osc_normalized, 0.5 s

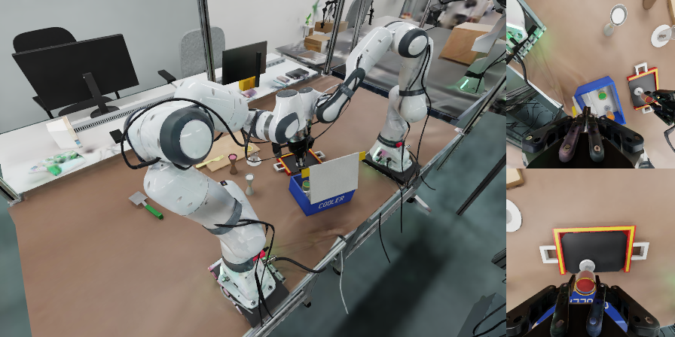R 242 -86 98, -15 4 -99, -33 -94 1, 43. L 78 125 253, -17 -20 -97, 77 -63 0, 0. Camera -352 753 964, 55 -46 -70, -64 -77 0

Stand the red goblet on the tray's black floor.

[0.009, -0.004, -0.070, -0.004, -0.006, 0.004, 0.95, 0.000, 0.000, 0.000, 0.000, 0.000, 0.000, 1.00]
